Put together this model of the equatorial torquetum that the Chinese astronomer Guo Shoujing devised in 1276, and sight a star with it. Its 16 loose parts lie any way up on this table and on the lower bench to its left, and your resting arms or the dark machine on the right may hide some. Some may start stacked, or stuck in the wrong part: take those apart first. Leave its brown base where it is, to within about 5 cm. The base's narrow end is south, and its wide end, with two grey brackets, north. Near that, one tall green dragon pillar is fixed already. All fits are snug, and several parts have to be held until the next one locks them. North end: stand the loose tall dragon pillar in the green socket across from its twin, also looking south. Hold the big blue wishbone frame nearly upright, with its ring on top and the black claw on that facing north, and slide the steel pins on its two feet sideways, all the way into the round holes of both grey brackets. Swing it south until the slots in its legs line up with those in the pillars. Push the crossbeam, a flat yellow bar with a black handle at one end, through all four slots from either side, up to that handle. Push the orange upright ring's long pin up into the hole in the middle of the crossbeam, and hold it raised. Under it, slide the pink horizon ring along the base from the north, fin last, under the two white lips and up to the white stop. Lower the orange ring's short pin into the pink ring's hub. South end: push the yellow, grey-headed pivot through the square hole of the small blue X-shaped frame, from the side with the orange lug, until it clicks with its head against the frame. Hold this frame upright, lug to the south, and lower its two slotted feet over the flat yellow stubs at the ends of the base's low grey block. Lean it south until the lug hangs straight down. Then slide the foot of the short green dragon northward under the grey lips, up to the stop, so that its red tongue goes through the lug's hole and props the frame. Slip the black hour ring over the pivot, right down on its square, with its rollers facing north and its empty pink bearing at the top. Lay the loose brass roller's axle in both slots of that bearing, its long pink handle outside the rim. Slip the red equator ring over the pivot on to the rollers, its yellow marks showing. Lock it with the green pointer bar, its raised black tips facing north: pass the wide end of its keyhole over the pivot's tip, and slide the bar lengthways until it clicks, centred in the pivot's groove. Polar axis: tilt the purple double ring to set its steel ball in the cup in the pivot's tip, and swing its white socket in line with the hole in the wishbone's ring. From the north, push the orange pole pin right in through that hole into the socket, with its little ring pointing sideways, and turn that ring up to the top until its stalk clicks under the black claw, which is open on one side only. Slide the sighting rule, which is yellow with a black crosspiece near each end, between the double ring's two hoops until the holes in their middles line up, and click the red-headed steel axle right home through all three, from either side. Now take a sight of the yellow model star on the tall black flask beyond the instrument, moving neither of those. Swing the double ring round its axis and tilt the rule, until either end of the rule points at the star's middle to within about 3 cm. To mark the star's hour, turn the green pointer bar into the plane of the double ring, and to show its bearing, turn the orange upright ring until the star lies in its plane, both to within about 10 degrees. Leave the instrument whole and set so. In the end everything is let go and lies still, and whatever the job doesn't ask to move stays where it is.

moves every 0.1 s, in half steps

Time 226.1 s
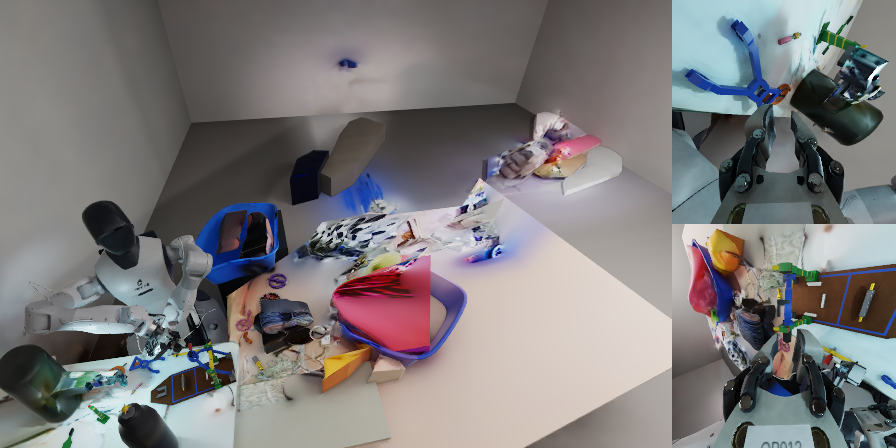C538 R329843457569572493430565471020e213777450 L267878470444559442488425436020e342775523

L418512473553464505500e478530470
L417512475551462501500
L413514482550458498500
L412514483546456498500
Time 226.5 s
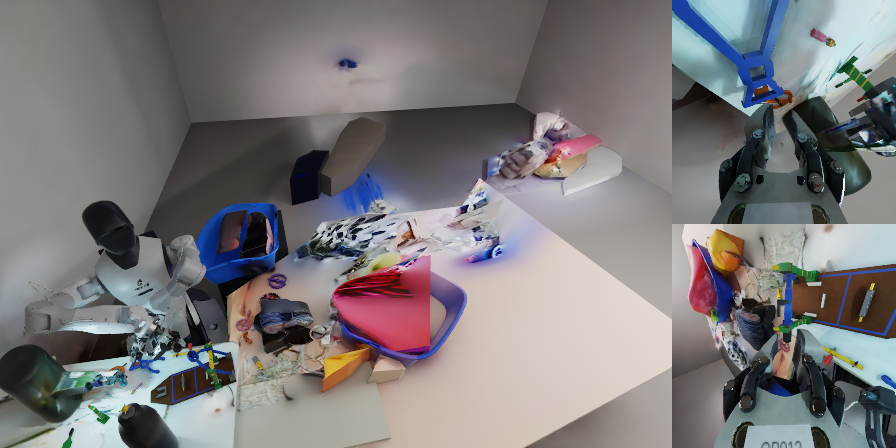C538 R329843457569572493430565471020e213777450 L251882464463582457516460410020e334783515

L409516489545454499500e448586454
L409518491546450502500e454624460
L404518500541452509500
L407518506537456513500
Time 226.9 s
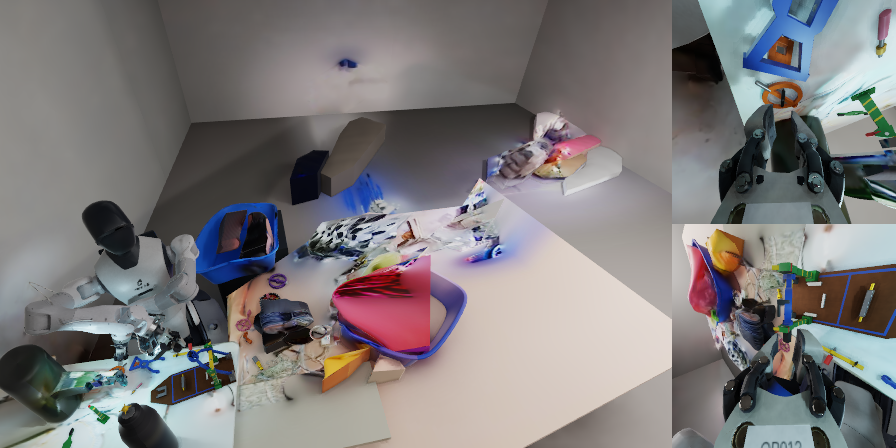C538 R329843457569572493430565471020e213777450 L235887462475593473546487412020e324802508

L427518516526468511500e458602496
L444516522516480508500e470578503
L469510516509492505500
L486504508
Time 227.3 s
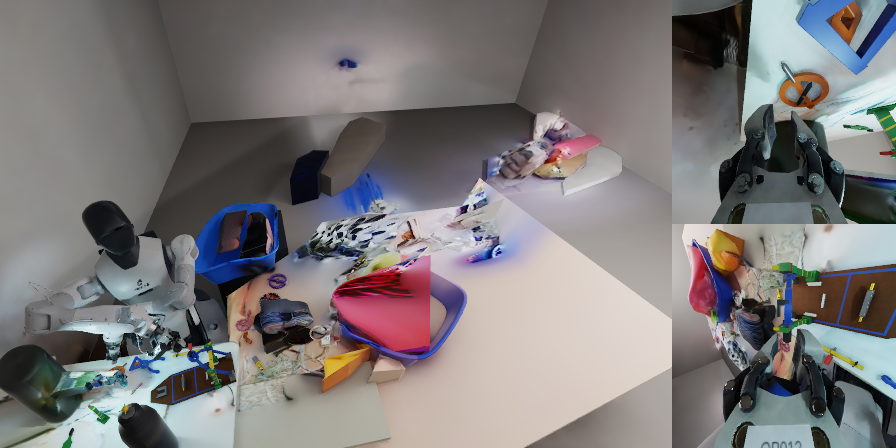C538 R329843457569572493430565471020e213777450 L227889464474594480557498418020e318815508

hold
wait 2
L495516497
L490532494
L486546496e480556509
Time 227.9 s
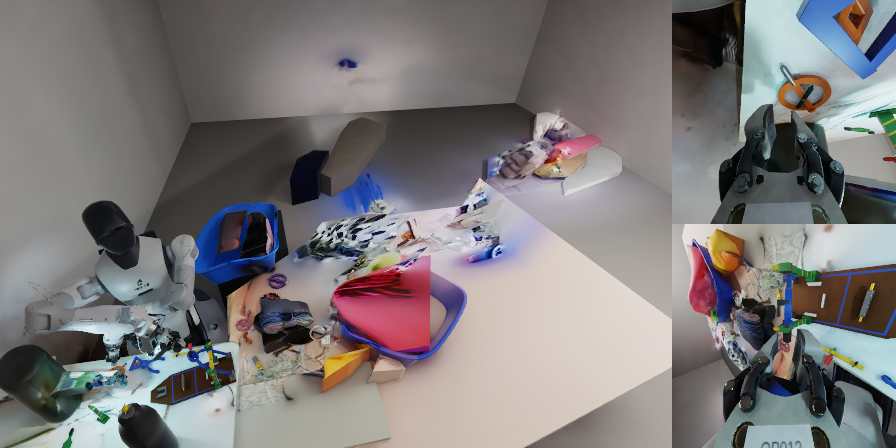C538 R329843457569572493430565471020e213777450 L226893463474594479557497418020e316818508

L486550496e479568515
L485542502505498503500
L486530501
L492518498
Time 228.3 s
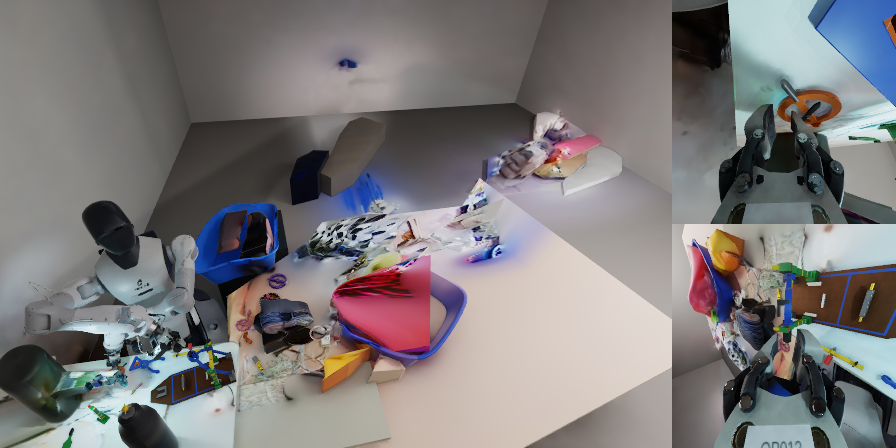C538 R329843457569572493430565471020e213777450 L224900462473594480557499418020e313827510

L496512500e491540515
L499506502501500498480e495538516
L493504507503498502480
L497502501500498500490
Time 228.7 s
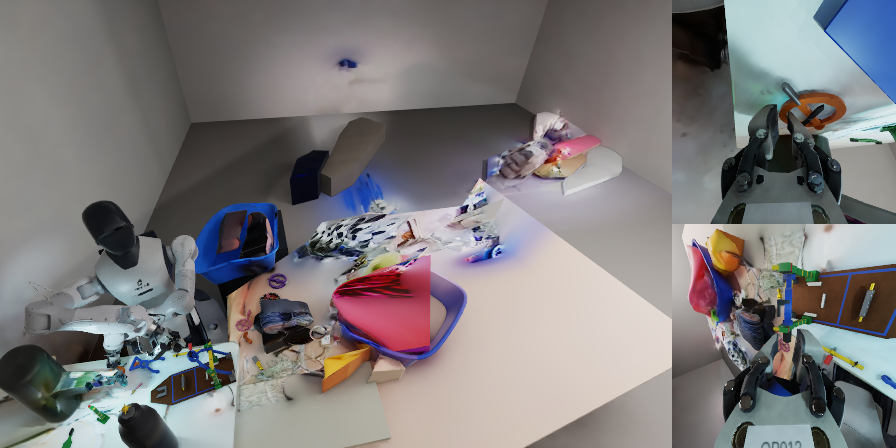C538 R329843457569572493430565471020e213777450 L224901462474594480557498418010e313831512

L499502502500500500490
L499502502500500500490
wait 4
L499492502
L499482502
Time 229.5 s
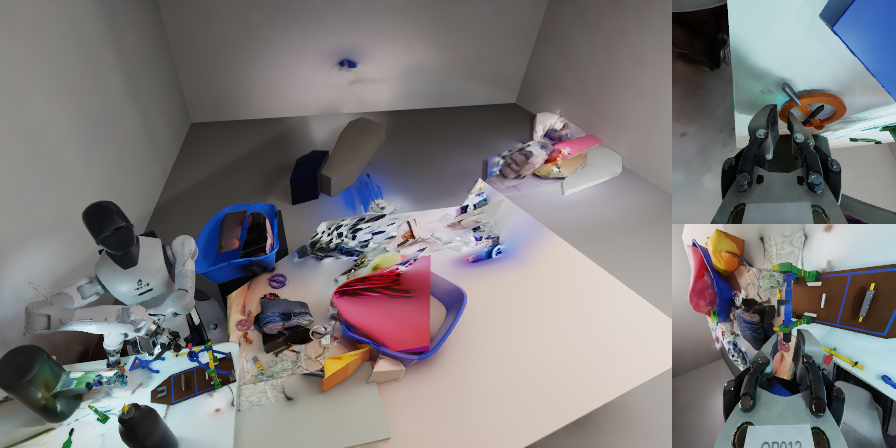C538 R329843457569572493430565471020e213777450 L223900462474595480557499418010e313831512

L500464500
L502452497e504500500
L500454496e503502502
L496464500
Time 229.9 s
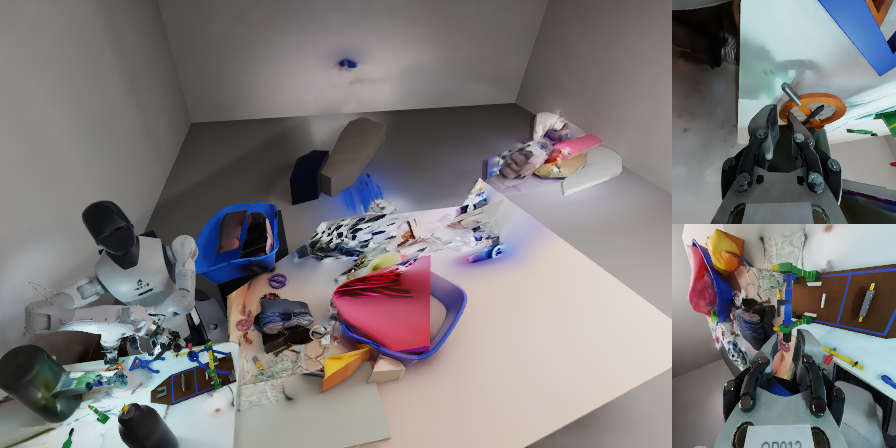C538 R329843457569572493430565471020e213777450 L224893462474595480558498418010e313831512

L497480501
L501490498
L501496498
L502496497
L501496498
L501496498
L501496498
L501496498
L501496498
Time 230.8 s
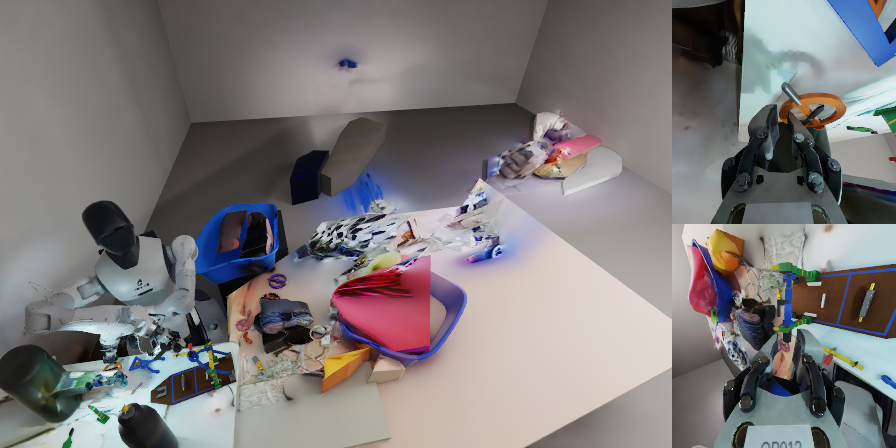C538 R329843457569572493430565471020e213777450 L223891462474594480558498418010e314830511

hold
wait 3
R484496495486494501509 L508502510500514504490
R467492492472486499509 L515504521500528512490
R465492493461476499506 L529476537495544520490
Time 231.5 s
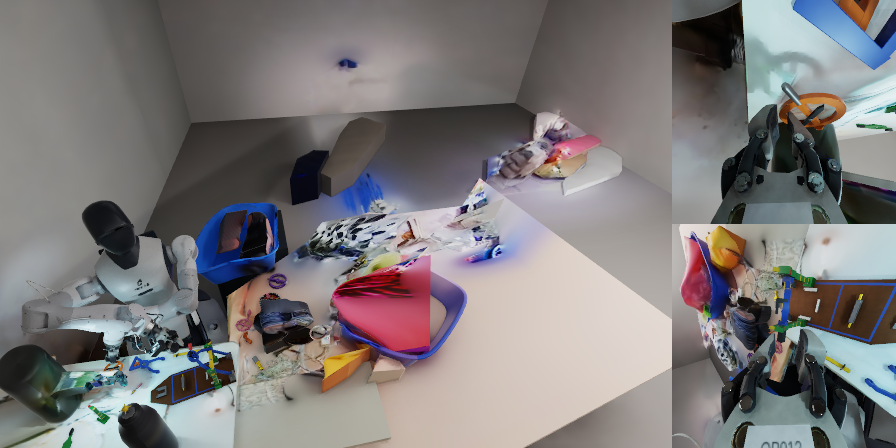C538 R326842456570571489431562462028e211775450 L224891464469593483549500413010e318830512

R471494498454470498500 L533446553490554524490
R478496505451462496500 L550428556478556524490e612498550
R481498507451456496500 L563424555469556523490e616494564
R482500506453454497500 L582434555462552519490
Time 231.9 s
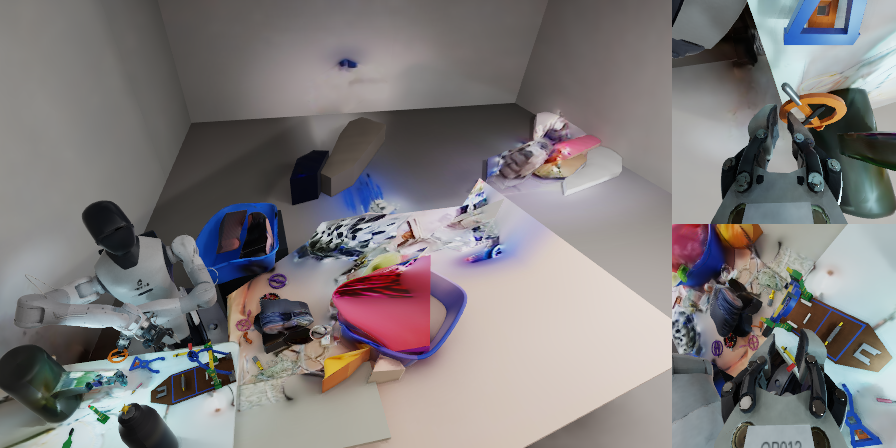C538 R323840457577562486453541422029e205770453 L235876478446583486506488401010e342829524

R482500506454454495500 L595442551454550514490
R484498507455450493500 L609452548449546506490
R484500507459448494500 L616458545447542503490
R485500502463448491500 L621468544447540498490
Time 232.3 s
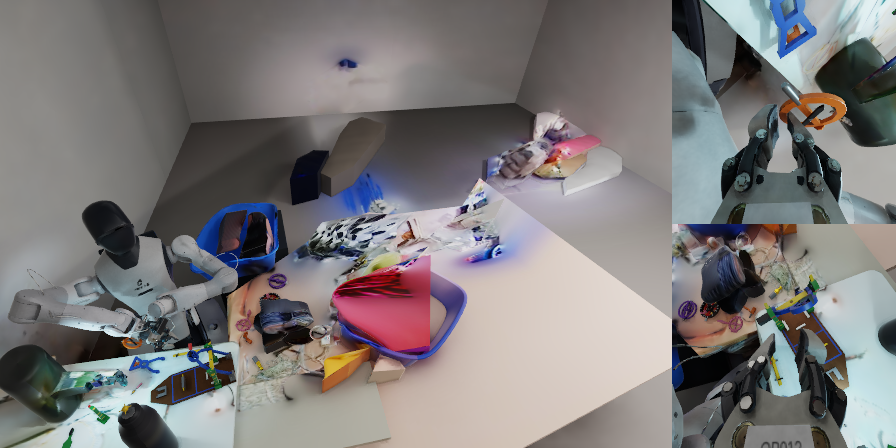C538 R321838460584554499490514401029e202767455 L258867487436573476475451416010e363824548

R485500502463448491500 L625474541449536495490e573440650
R486498501462448489500 L628478536447534491490e556414647
R490496501463446487500e488510493 L637480532443536486490e538412650
R490496501463448487500 L644482529443538482490e516424643
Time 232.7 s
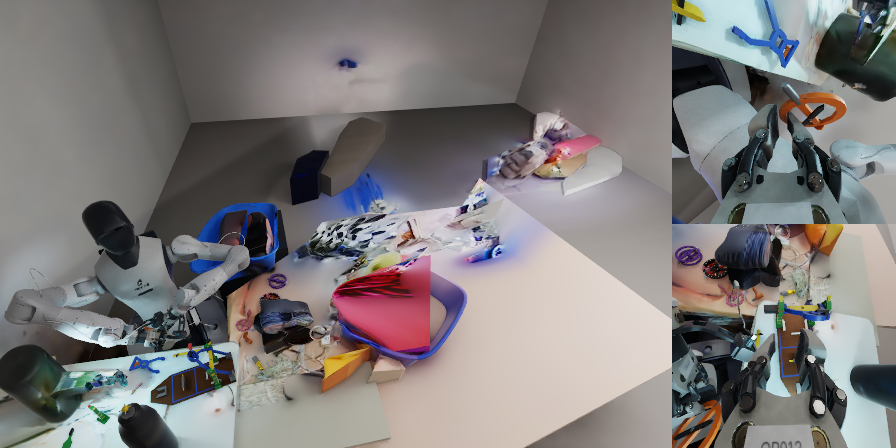C538 R319837463585549520530485406029e199767455 L282862494433565465454426451010e373812575

R490496501462450486500 L642480524445538478490
R490498505459452487500 L634478511450536474490
R492498505454454486500 L629476504453536474490
R494496510453454488500 L624472493454538472490
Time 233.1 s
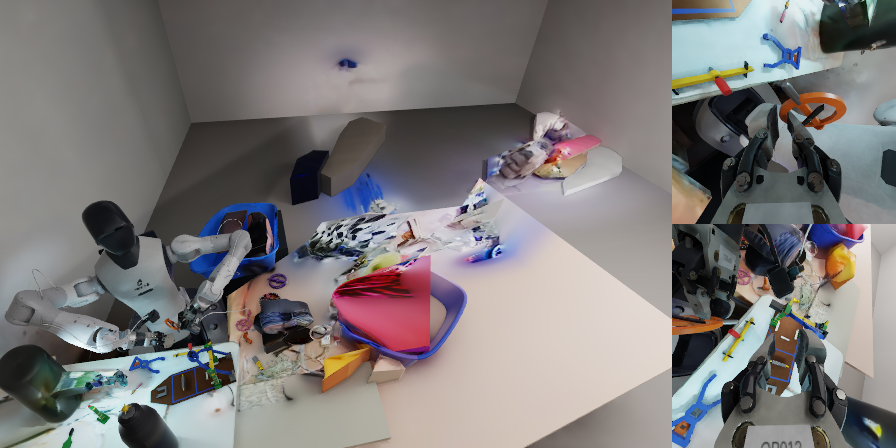C538 R318836466580549535558454432029e201767455 L308858498433563461433426498010e372804592

R494494513454454491500 L623470484456540468490
R496490514454452495500 L614466474460542466490
R498486515456450499500 L611464467462542463490
R500482519457448502500 L597464456466544460490
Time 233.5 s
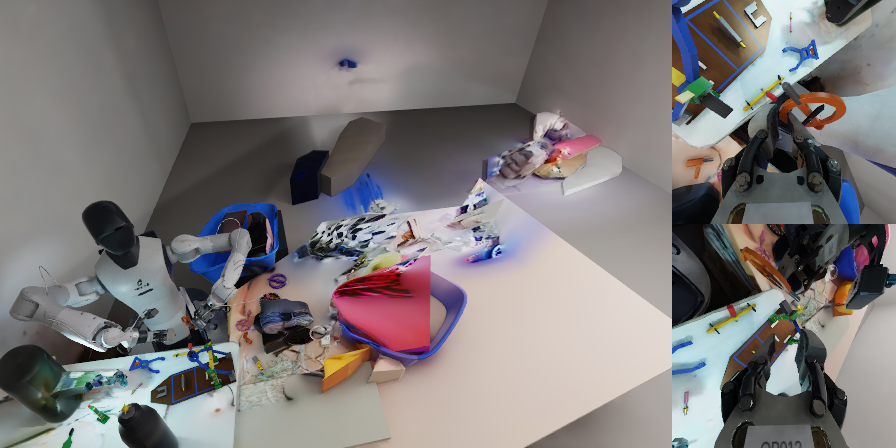C538 R316836470568559543573439469029e205765457 L329854494436567463424446536010e372802592

R500482519457446502500 L588466448470546461490
R503478523457446502500 L547480428476540467490
R504478524457448502500 L512494411483532471490
R508476521457454497500 L481506432491520485490
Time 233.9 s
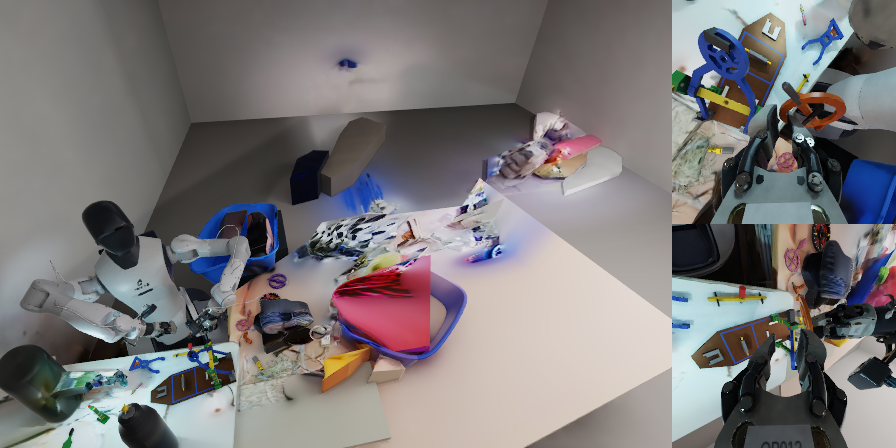C538 R315833477547576545576439524029e214760463 L340851479444577469429475566010e374801576

R512478519459462494500 L473508456497508493490
R517482510471474494500 L485508482e499494478
R522486502480484495500 L494504494
R515492495488494497500 L503504499
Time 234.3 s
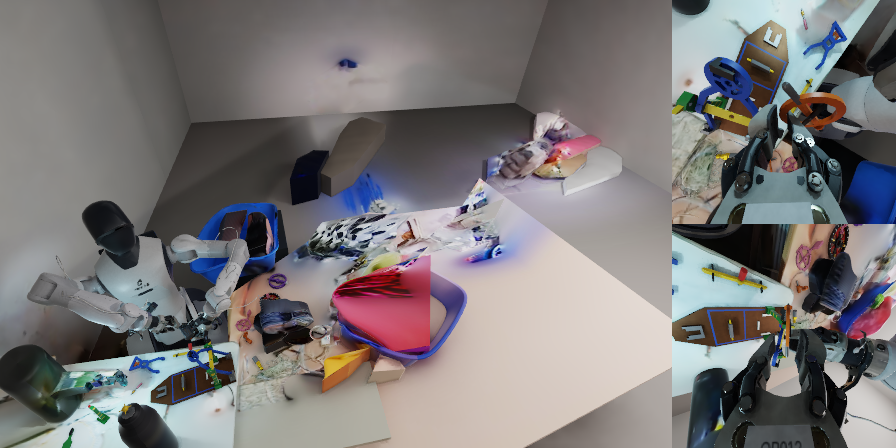C538 R318831479542582538568443546029e218757468 L337851475445577469430477568010e373801570

R505494499
R502498497e497504493
Re497504493
hold
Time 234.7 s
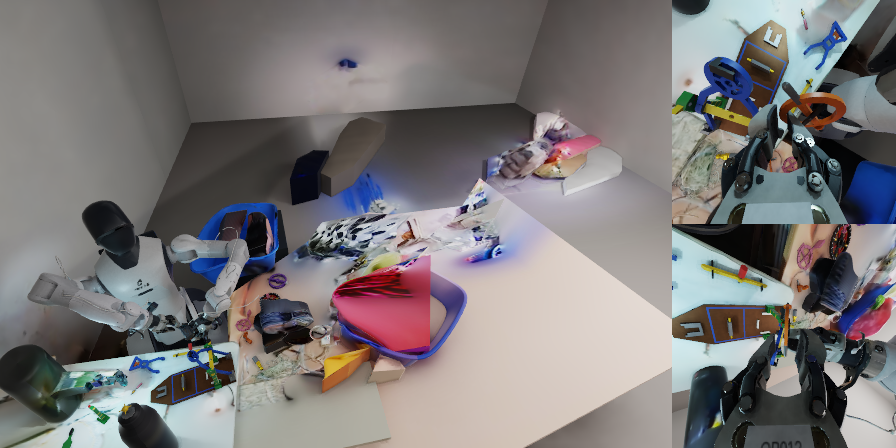C538 R318830479542583537567444548029e219757468 L337851475445577469430477568010e373801570

R501496498
R501496498
R501498498
R502498497
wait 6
R508514502
R515528507
R511524509
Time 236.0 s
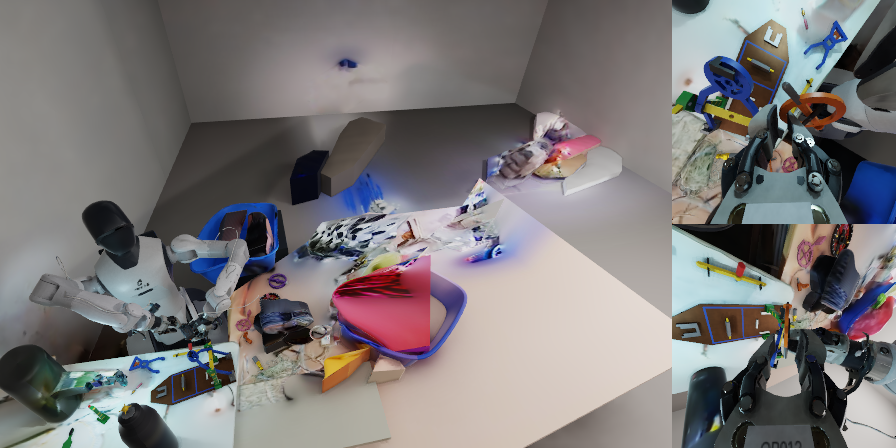C538 R320833479543583536567444548029e220758468 L337852475445578469430477568010e373801570

R508520510
R511520509
R510522511
R508518510500500500500
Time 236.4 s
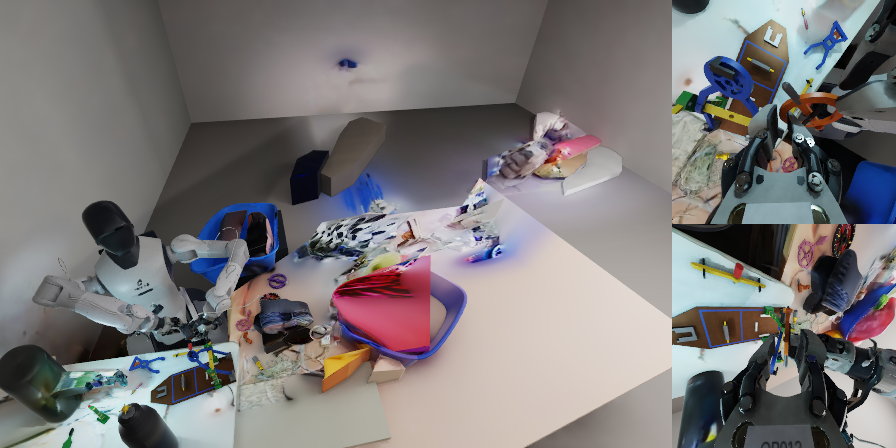C538 R322836480543583536567444548029e223759467 L337852475445578469430477568010e373801570

R506514509
R504514509
R504514509
R505514510
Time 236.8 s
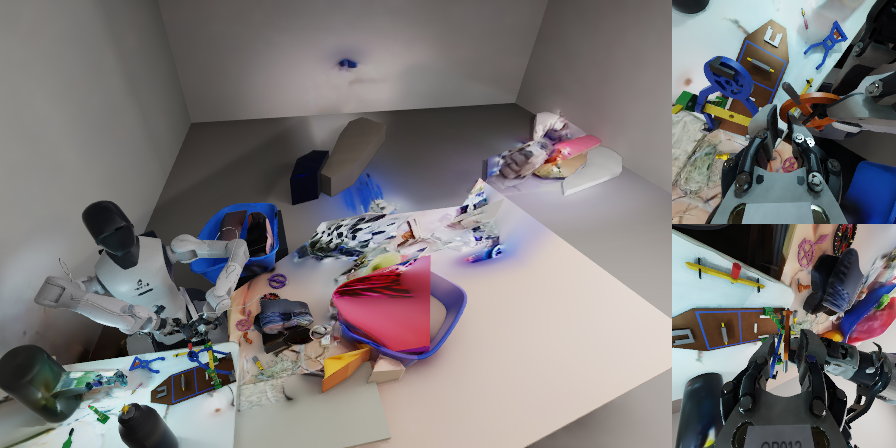C538 R323838481543583536567444548029e224760467 L337852475445578469430477568010e373801570

R504512509
R503506507500498500471
R501504503500500500471
R501502503500500500482
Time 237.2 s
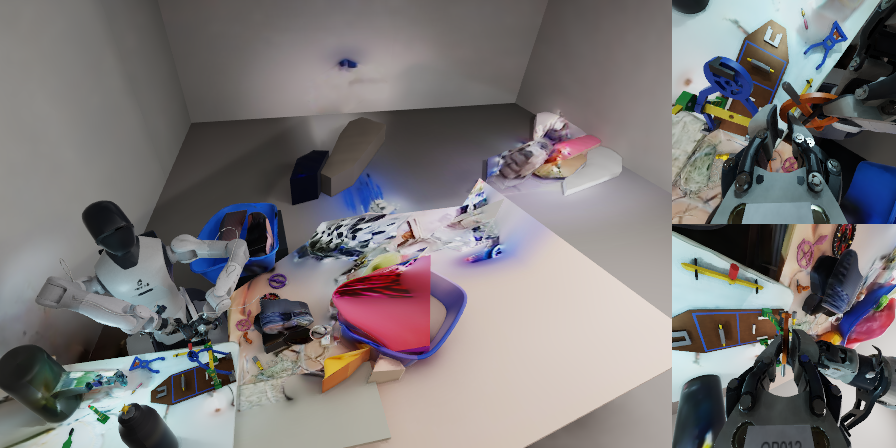C538 R324840482544582536567443548009e225760467 L337852475445578469430477568010e373801570

R497504501500500500491
R497504501500500500491
R497502501500500500492
hold
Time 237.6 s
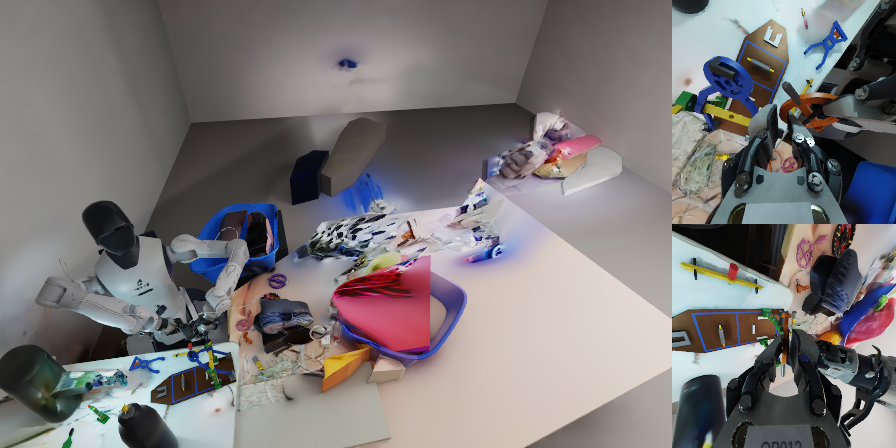C538 R324840482544582536567443548009e225760467 L337852475445578470430477568010e373801570

hold
hold
R497504501
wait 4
L500498500499500502514
L500498500499500502512
L501498498500500500509
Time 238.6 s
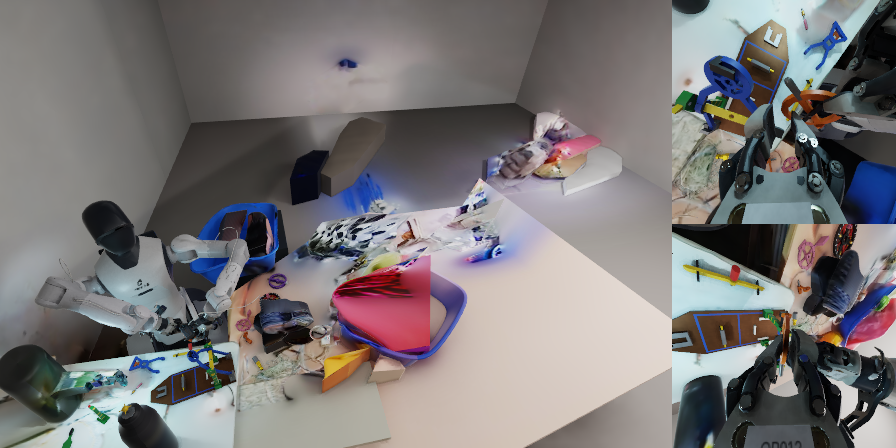C538 R324840482543582536567443548008e224760467 L337852475445577469430477568020e373801570

R503496499
R503496499
R503496499
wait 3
L510486506
L520472513
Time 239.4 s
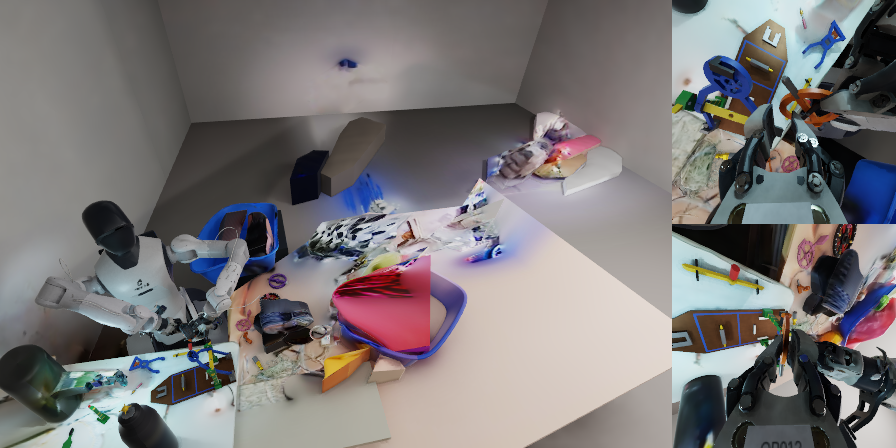C538 R324840482544582536567443548008e224760467 L337851476444577470431476568021e373801570

L529462513
L531460514
L526466511
L523472509
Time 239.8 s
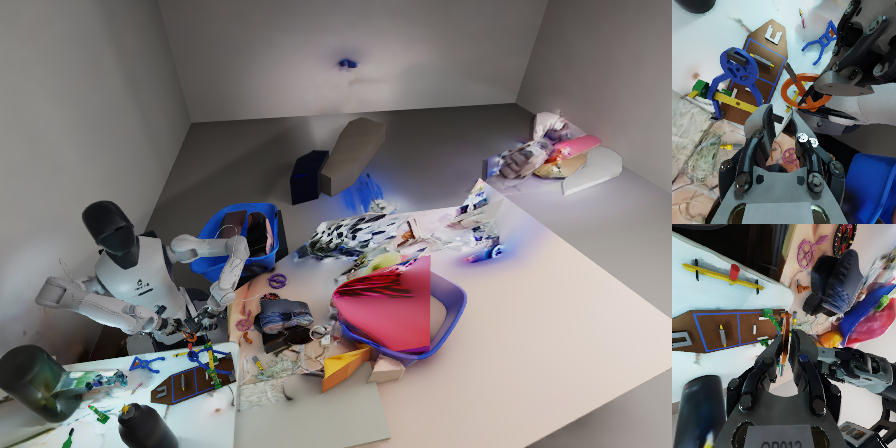C538 R324840482544582536567443548008e224760467 L343843479444577470431476568021e374798573

L511484505
L506494501
hold
hold
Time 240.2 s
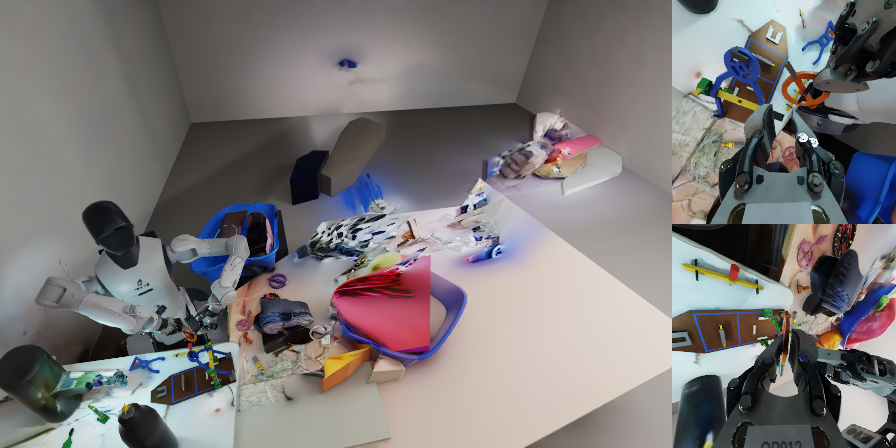C538 R324840482544582536567443548008e224760467 L344842479445577470431477568021e374798574

L502500501498500499511
L502500501498500499511
L498498499499500502507
hold
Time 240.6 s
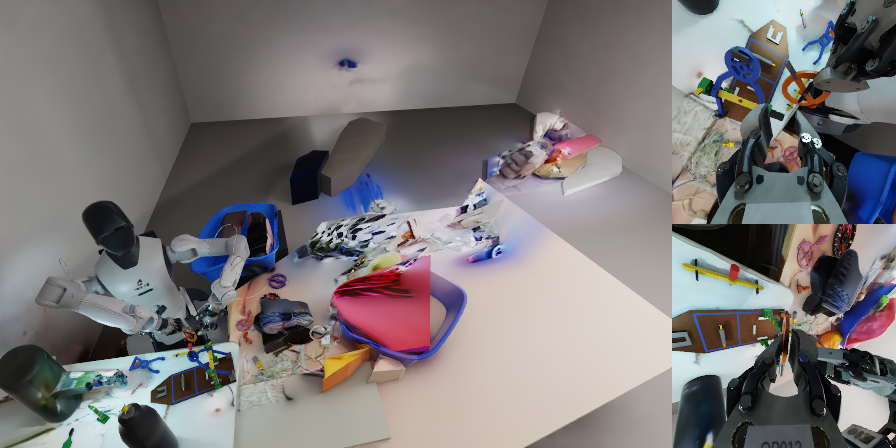C538 R324840482544582536567443548008e224760467 L344842479445577469430477568031e373797574

hold
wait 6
Le497470501
Le495440501
L507502504e488424500
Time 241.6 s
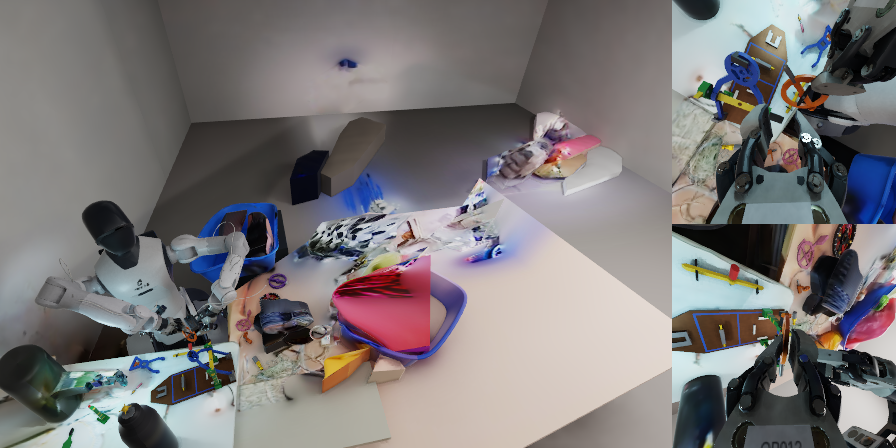C538 R324840482544582536567443548007e224760467 L343842479443576469431477569031e373791574

L509504505e485424498
L507504504e481426493
L507502504e477428488
L507502504e473428486
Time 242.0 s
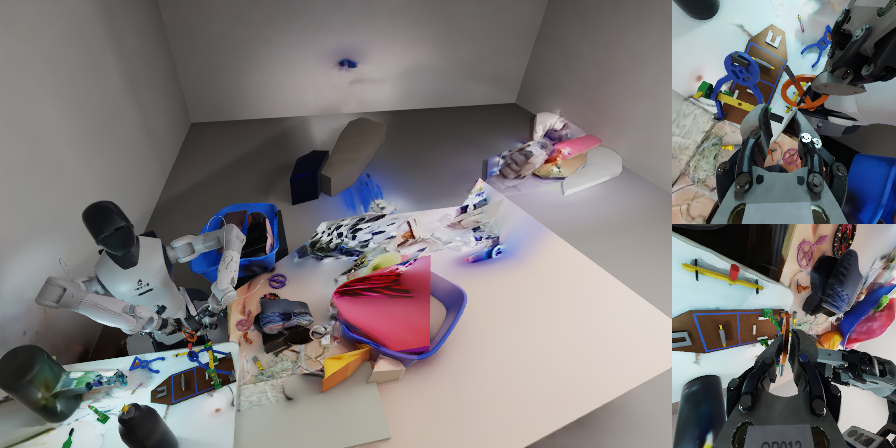C538 R324840482544582536567443548007e224760467 L343842479443576469431477569031e369777572

L507502504e475442487
L509504505
L507502504
hold
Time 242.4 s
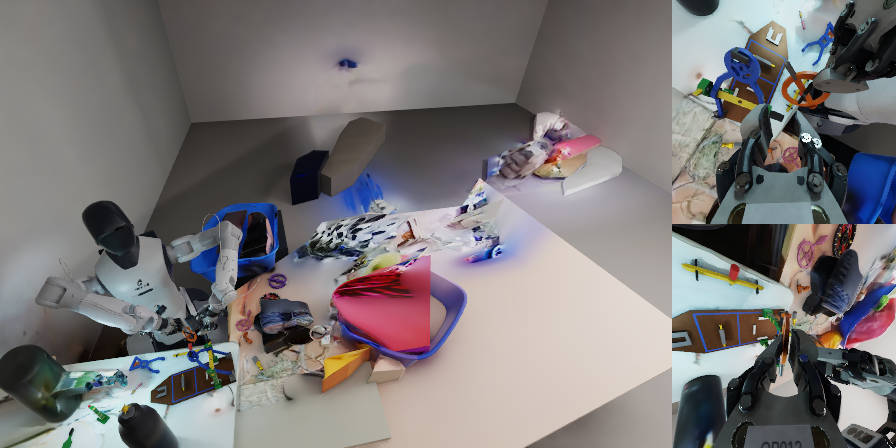C538 R324840482544582536567443548007e224760467 L344842479444577469431477568031e366771571

hold
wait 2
R492524490492490498493 L500502500511492505500
R484548481484480495493 L500504500523482512500
R476584471475468492493 L504508500535470516500
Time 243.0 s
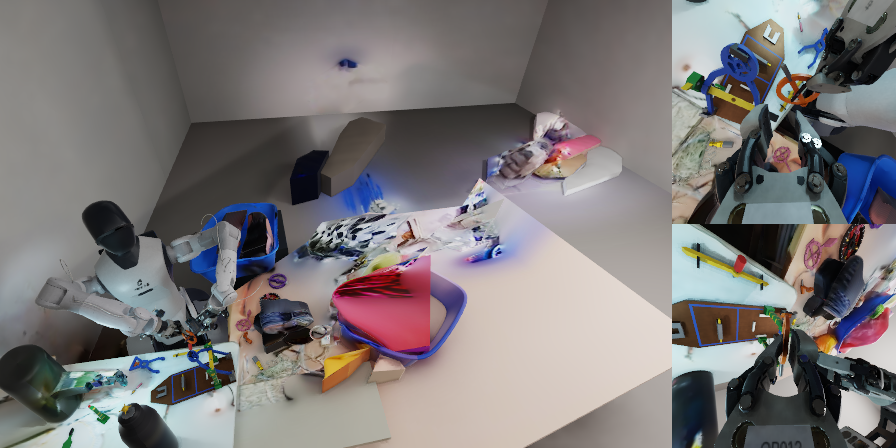C538 R322845480543584534558445560007e225762466 L343842479441576472427465558031e365769568

R474604465467460485493 L505510503541460521500e495500474
R494614456467462473493 L504512505547454519500e500504481
R514614450470466465493 L499512506547454522500
R537604443468466464493 L499514509547452519500
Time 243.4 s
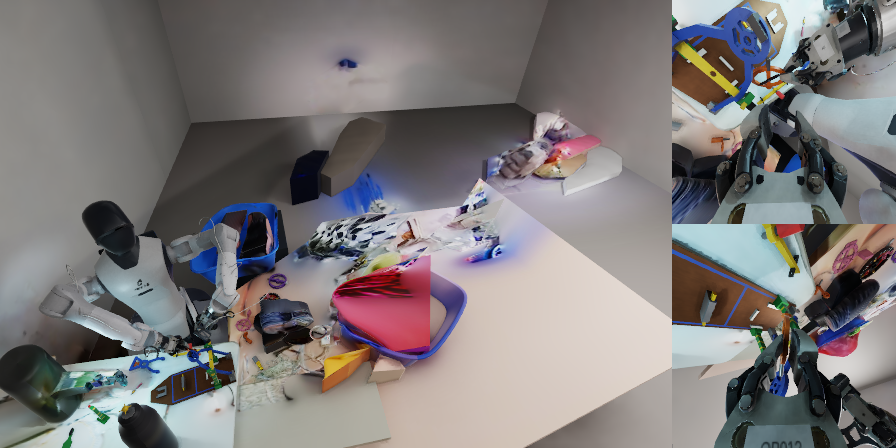C538 R324866471554580526526455585007e230769462 L341842480438575477422440517031e364768564

R552594442465466465493 L504518512547448515500
R559576449470466472493 L503518514546446509500
R553570462474466482493 L503516514544448508500
R546550482483478490493e551552508 L506520518544446506500
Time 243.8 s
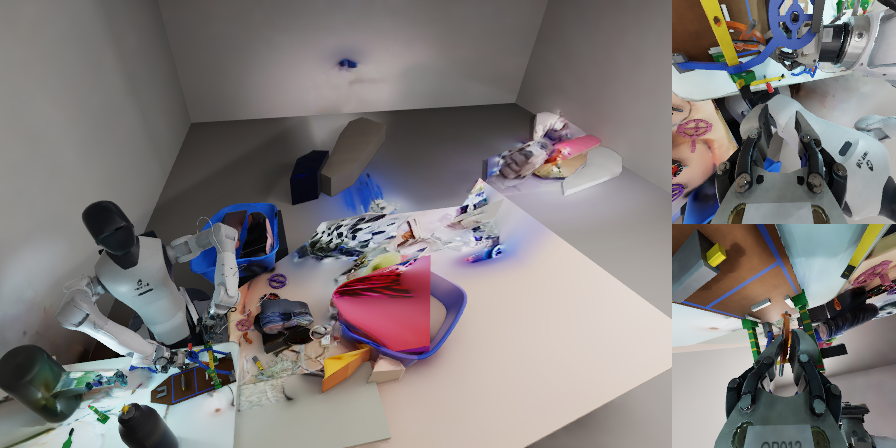C538 R334880462562574525496472596007e240781460 L341844482440577478431437466031e363766563

R533540499493490496493e539536512 L509526520546444502500
R516522505 L513530522543444498500
R503512499 L516534524541444495500
R498504496 L524544533537442490500
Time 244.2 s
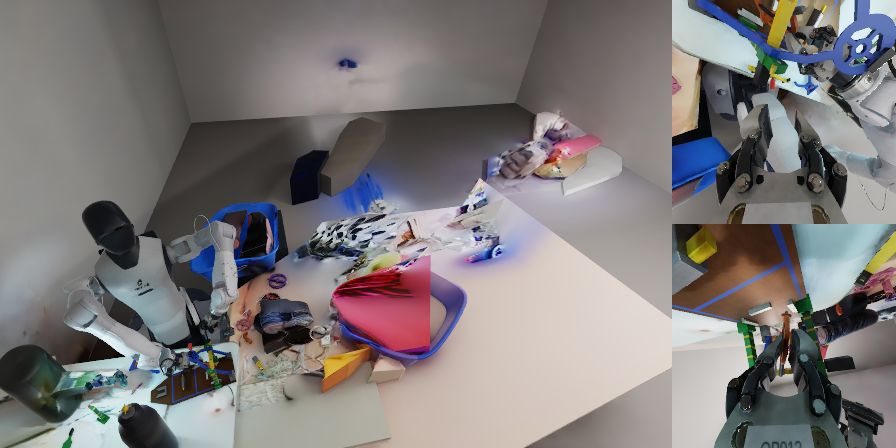C538 R338884463562574525492474596007e244785461 L343850485451585479454455424031e361763565

R498504496 L530552539536442487500
R498504499 L541568556531440484500
R498504499 L550580564526438481500
R498504499 L548580583520436482500
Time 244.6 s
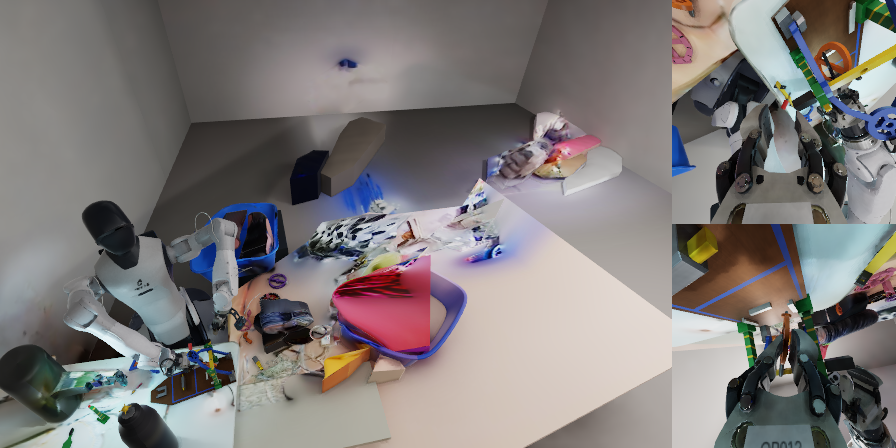C538 R338884463562574525492474596007e244785461 L351862491470593479485474405031e362763569

R498504499 L543574594517434484500
R498504499 L536566606513434489500e498498564
R498504499 L530560612514432492500e491494560
L529552621513430494500
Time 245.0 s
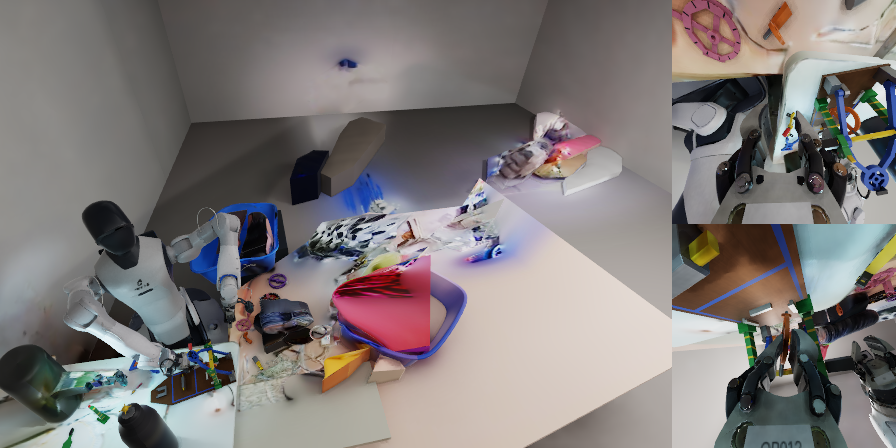C538 R338884463562574525493474596007e244785461 L361877511492597479536484408031e362764584

L522548621510430499500
L518544624510430504500
L517542625509430505500
L519536615506436509500
